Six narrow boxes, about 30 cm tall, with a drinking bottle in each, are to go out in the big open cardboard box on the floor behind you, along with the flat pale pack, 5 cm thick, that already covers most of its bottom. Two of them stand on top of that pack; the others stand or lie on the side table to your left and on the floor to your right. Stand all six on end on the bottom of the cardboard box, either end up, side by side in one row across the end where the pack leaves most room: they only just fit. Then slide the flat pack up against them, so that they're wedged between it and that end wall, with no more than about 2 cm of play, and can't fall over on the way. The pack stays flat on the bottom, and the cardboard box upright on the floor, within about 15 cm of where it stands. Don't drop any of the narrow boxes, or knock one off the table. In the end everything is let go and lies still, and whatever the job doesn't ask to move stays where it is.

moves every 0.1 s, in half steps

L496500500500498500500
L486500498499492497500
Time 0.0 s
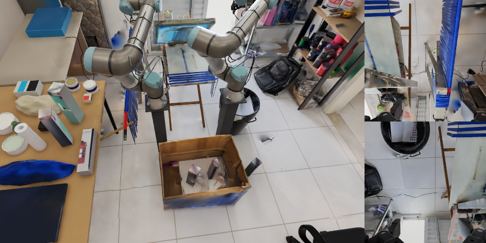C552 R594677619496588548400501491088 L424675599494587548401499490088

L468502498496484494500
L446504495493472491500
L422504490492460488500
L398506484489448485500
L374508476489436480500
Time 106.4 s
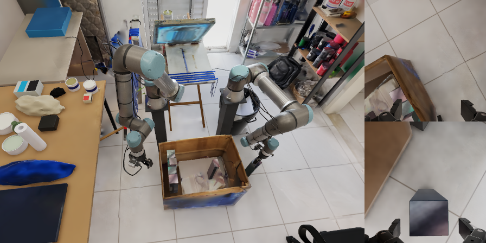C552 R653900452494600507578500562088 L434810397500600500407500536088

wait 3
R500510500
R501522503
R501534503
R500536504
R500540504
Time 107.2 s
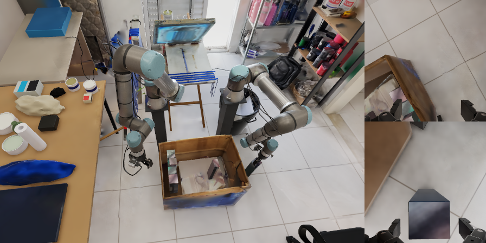C552 R653903452494600507578500562088 L434810397500600500407500536088

R498542504
R498546504
R498542504
R498540504
R498538504
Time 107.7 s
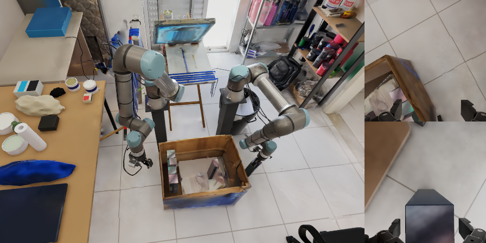C552 R653909452494600507578500562088 L434810397500600500407500536088

R498536504
R498534504
R499532502
R499526502
R499518502500500500460
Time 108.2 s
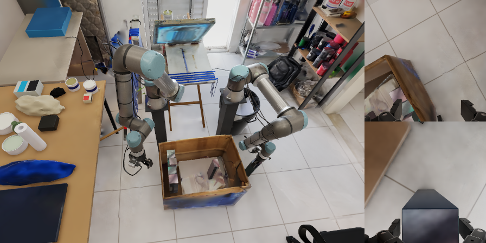C552 R653914453494600507578500562088 L434810397500600500407500536088

R499510502500500500460
R499506502500500500460
hold
R500502500500500500460
R499498502500500500460
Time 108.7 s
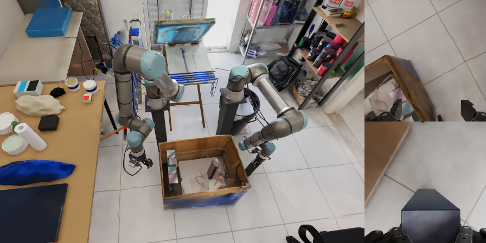C552 R653915453494600507578500562065 L434810397500600500407500536088

R499498502500500500460
R499498502500500500460
R499498502500500500460
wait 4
R500488500
R501476498
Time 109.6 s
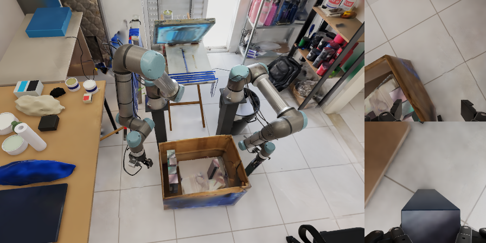C552 R653915453494600507578500562064 L434810397500600500407500536088

R501472498
R502464496
R502460496
R501464498
R501472498
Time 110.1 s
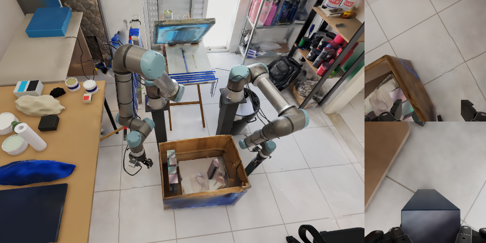C552 R653910453494600507578500562064 L434810397500600500407500536088

R501482498
R501490498
R502494496
R502498496
hold
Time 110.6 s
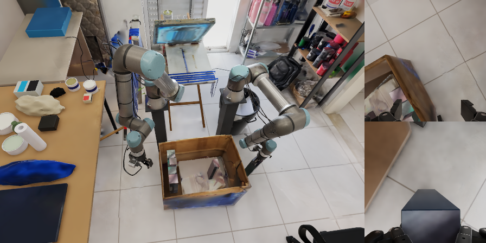C552 R653908453494600506578500562064 L434810397500600500407500536088

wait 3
R500494496
R499476487
R498446469502502501490
R496408451
R492368434500504500490
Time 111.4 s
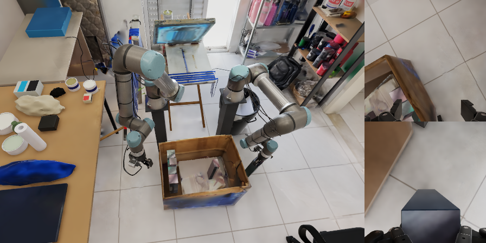C552 R653902449494600507579500562064 L434810397500600500407500536088

R486330423500506500490
R479296420500506500490
R468270426500508500490
R454248438500508500490
R461302458500506500490
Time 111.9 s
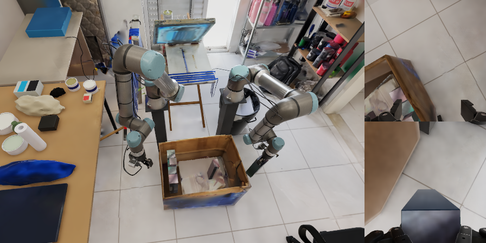C552 R649872437495600507581500559064 L434810397500600500407500536088

R452294474498506499490
R445288493498506499490
R435272510498508499490
R426264532500508500490
R422270554500508500490
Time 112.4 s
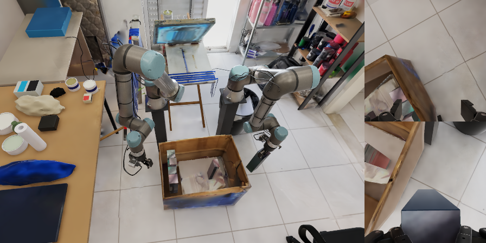C552 R641839436495600506583500556064 L434810397500600500407500536088

R420286573500508500490
R425310588499508502490
R431338595499508502490
R441366597499508502490
R450394592500506500490
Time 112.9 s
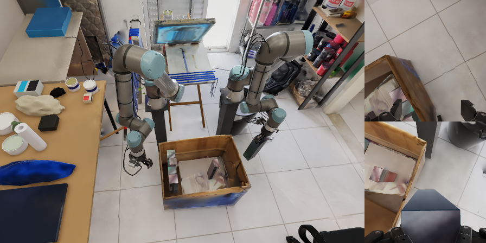C552 R630811448495600506585501553064 L434810397500600500407500536088

R461422579
R471446560
R481468540
R490482524
R495492513
